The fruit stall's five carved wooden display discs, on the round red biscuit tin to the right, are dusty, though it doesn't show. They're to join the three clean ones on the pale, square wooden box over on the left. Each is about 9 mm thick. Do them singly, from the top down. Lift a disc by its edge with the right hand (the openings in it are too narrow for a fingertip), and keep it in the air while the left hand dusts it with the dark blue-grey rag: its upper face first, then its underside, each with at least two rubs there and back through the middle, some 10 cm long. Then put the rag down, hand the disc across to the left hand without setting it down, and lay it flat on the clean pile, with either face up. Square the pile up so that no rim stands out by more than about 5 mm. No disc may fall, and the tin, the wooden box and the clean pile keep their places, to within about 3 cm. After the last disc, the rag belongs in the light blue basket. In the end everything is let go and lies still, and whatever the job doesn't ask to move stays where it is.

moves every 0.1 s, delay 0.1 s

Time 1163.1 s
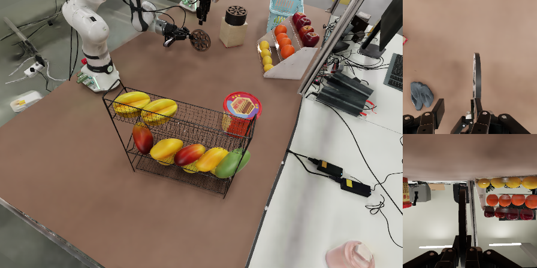C554 R499682557591500459541501591010e421576533 L510662559500600498458498409049e518560676

L496507480
L497507481
L497507482
L498507482
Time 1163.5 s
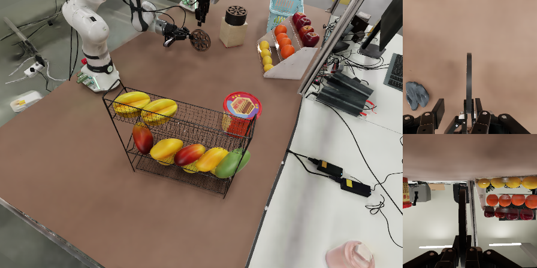C554 R499682557591500459541501591010e421576533 L509662556499600498458498409049e519562673

L499507485
L500508487
L501508490
L501507491
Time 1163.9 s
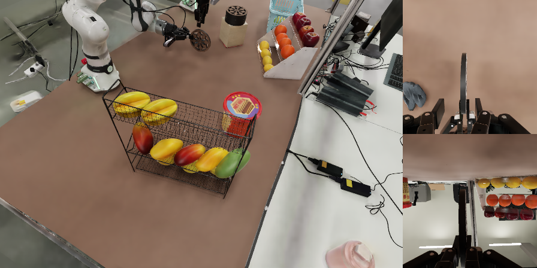C554 R499682557591500459541501591010e421576533 L508662554499600498458498409049e519563671

L501507492
L501507493
L501506492
L501504493
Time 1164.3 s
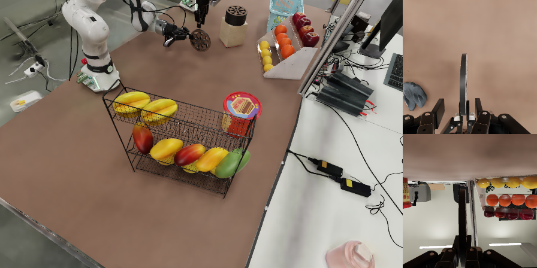C554 R499682557591500459541501591010e421576533 L508663553500600500458499409049e519564670

L501500495
L501498498
L501497500
L500497501
